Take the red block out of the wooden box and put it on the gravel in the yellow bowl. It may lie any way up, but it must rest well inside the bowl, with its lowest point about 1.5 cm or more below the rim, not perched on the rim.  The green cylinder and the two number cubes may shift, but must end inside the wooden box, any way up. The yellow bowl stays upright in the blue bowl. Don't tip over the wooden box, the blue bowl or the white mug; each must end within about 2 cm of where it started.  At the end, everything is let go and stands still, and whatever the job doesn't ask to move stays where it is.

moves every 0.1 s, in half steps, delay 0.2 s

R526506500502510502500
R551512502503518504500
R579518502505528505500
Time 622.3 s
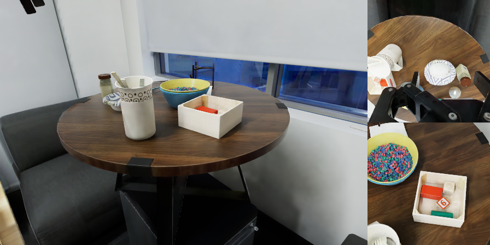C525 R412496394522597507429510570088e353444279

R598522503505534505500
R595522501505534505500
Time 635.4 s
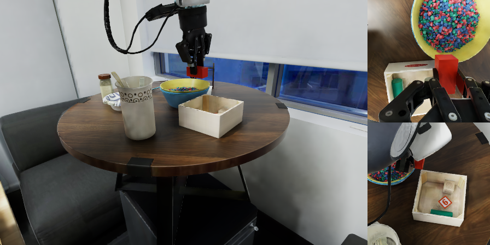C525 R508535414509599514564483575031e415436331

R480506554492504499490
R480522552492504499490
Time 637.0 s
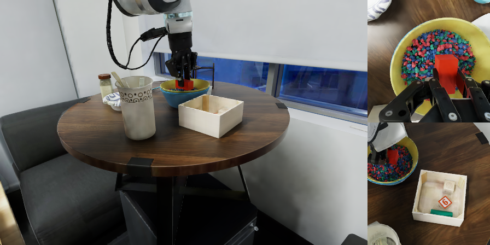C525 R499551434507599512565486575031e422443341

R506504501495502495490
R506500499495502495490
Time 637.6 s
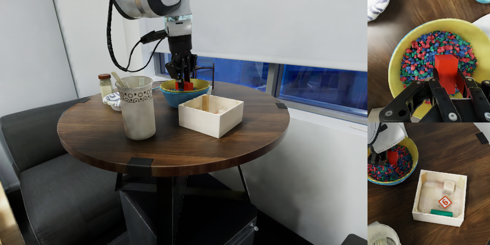C525 R499552434508599511565486575031e422444342

hold
R504500499
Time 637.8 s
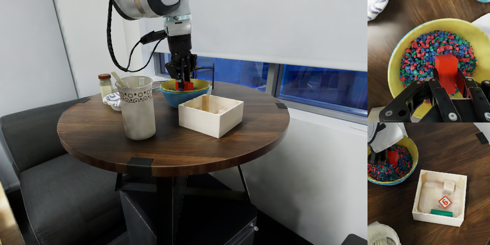C525 R499552435508599511565486575031e422444342

hold
hold
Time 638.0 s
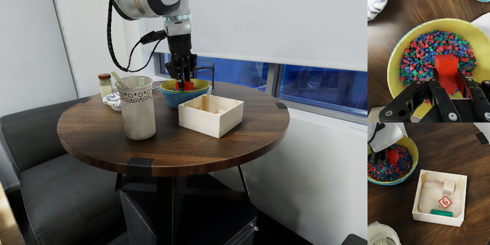C525 R500552435509599511565486574031e422444342

hold
hold
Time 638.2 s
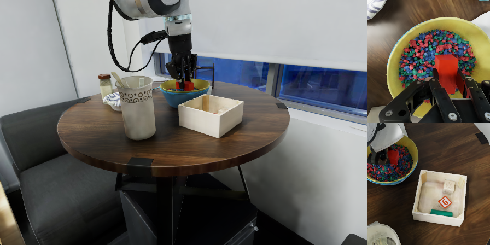C525 R500552434509599511565486574031e422444342

hold
R498500500500500500529
R498500500500500500529
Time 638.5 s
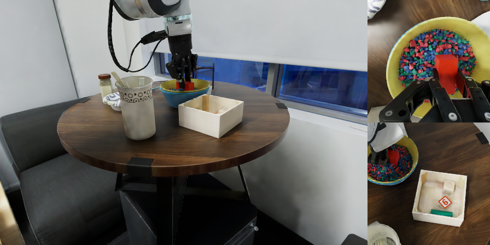C525 R500552434509599511565486574031e422444342

R498500498500500500529
R500500498500500500521
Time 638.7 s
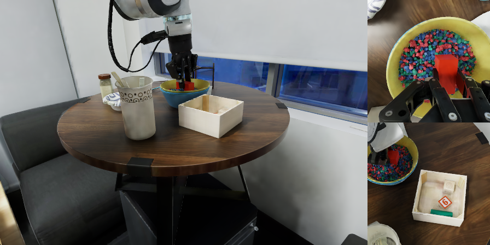C525 R500552435509599511565486574039e422444342

R500500498500500500512
hold
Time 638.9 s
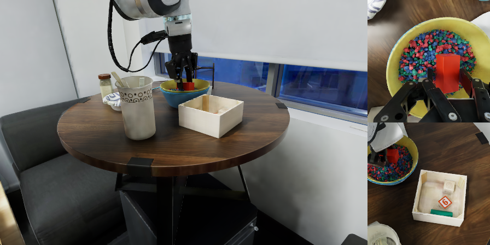C525 R500552435509599511565486574057e422444342

hold
hold
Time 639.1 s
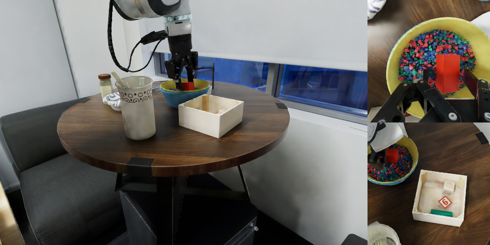C525 R500552435509599511565486574060e422444342

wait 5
R500470498
R500440498
R498394498
R493358495
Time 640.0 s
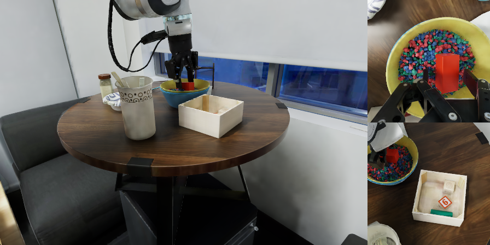C525 R501551435509599511565485574060e422444342

R489384494
R485426494
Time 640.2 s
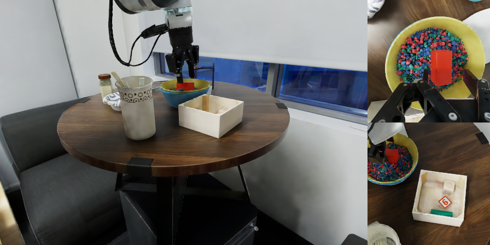C525 R502542435511599511565485574060e420442341

R481470497499500506500
R482496499499498508500
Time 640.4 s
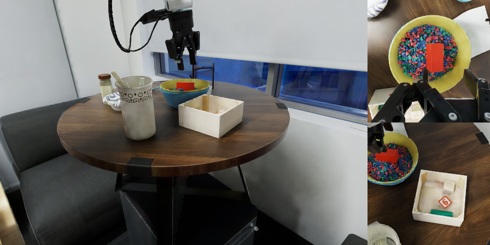C525 R502533434512599511565484574060e418440339

R486502502499498506500
R493500505
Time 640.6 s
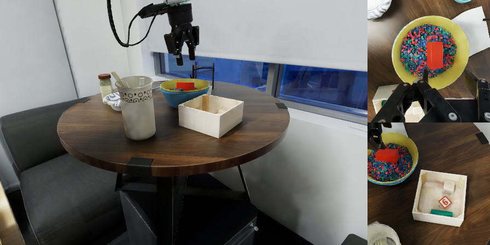C525 R501533434510599510566486574060e417440339

R497498505
R501498504
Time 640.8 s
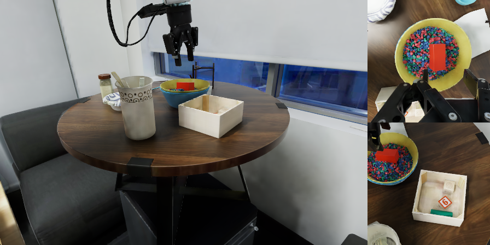C525 R500533434509599510566487574060e417440339

R503498504
hold
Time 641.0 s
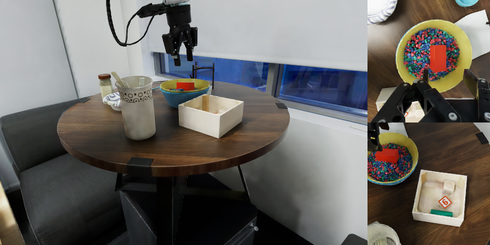C525 R500533434509599510566487574060e417440339

hold
hold
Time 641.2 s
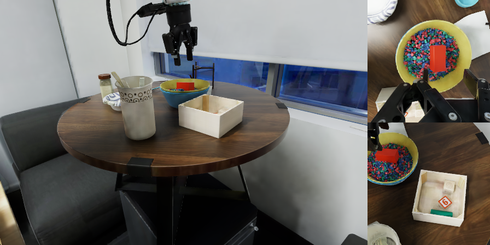C525 R500533434509599510565487574060e417440339

hold
hold
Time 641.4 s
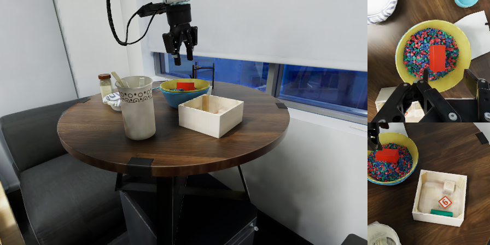C525 R500533434509599510565487574060e417440339

hold
hold
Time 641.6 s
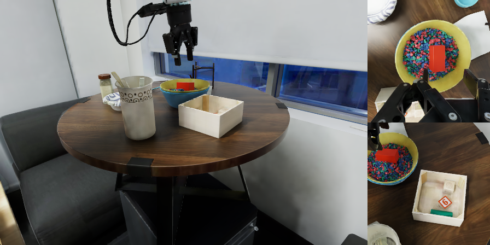C525 R500533435509599510565487574060e417440339

hold
hold
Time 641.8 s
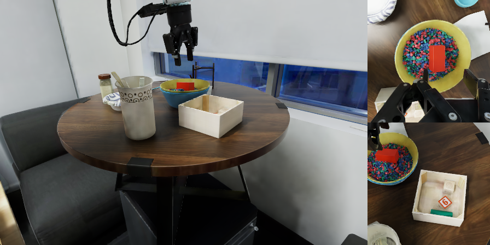C525 R500533435509599510565487574060e417440339

hold
hold
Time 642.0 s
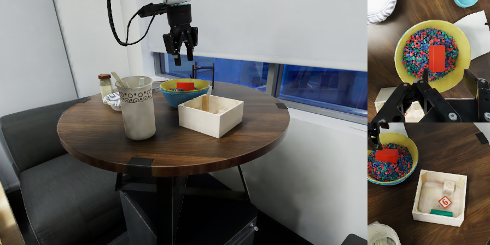C525 R500533435509599510565487574060e417440339

hold
hold
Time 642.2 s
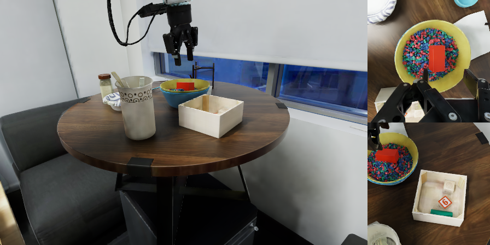C525 R500533435509599510565487574060e417440339

hold
hold
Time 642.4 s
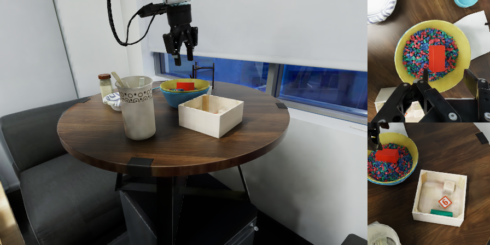C525 R500533435509599510565487574060e417440339

hold
hold
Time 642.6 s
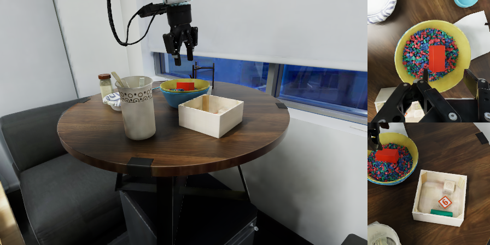C525 R500533435509599510565487574060e417440339

hold
hold
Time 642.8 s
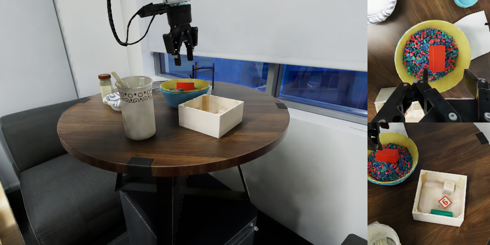C525 R500533435509599510565487574060e417440339

done
